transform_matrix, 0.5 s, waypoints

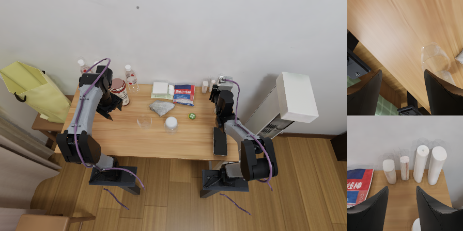R 421 -229 179, 98 -2 -17, -3 -100 -1, 39. L 246 275 195, 9 15 -98, 86 -51 1, 60. Camera -171 -13 977, 47 1 -88, 4 -100 1
right matrix: 0.173 -0.025 0.985 0.421 -0.015 -1.000 -0.023 -0.229 0.985 -0.011 -0.173 0.179; gripper: 0.039
left matrix: 0.499 0.862 0.094 0.246 0.849 -0.507 0.145 0.275 0.173 0.008 -0.985 0.195; gripper: 0.060

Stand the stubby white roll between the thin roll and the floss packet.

right matrix: 0.185 -0.007 0.983 0.409 -0.007 -1.000 -0.006 -0.232 0.983 -0.005 -0.185 0.176
left matrix: 0.499 0.862 0.095 0.246 0.849 -0.508 0.145 0.275 0.173 0.008 -0.985 0.195
